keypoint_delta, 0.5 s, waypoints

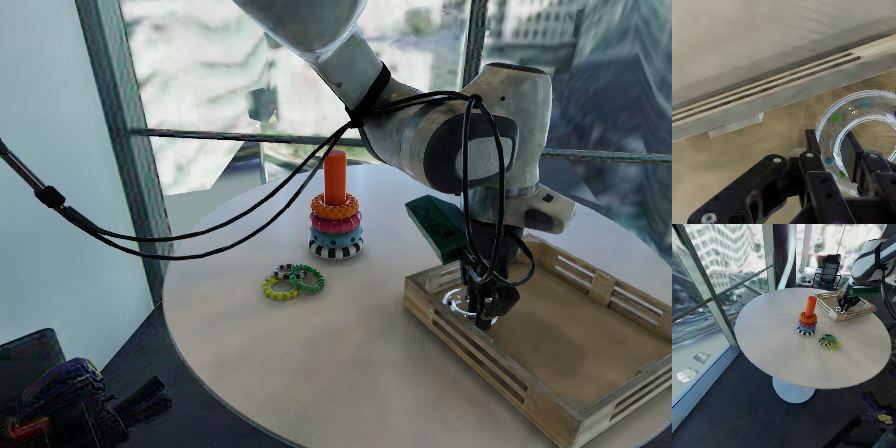R 205 431 512, 2 100 -3, -15 3 99, 23. Camera 458, 0 48 88, 100 0 0

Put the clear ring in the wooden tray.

R502500499492501529498499484
